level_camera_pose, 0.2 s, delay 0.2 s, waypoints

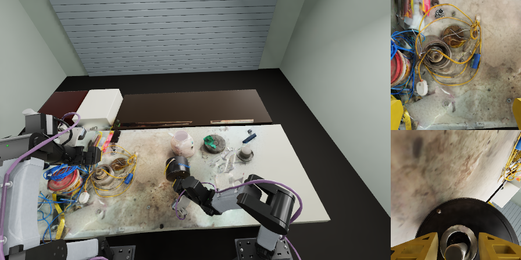R -88 788 351, -60 56 57, -68 -73 0, 31. L -419 532 346, -3 88 47, 100 2 4, 93. Camera 847, -1 75 67, 100 1 0
R478697338440556557432427500031 L395633337497588547600502504093

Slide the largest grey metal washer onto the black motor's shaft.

R478697338440556557432427500044
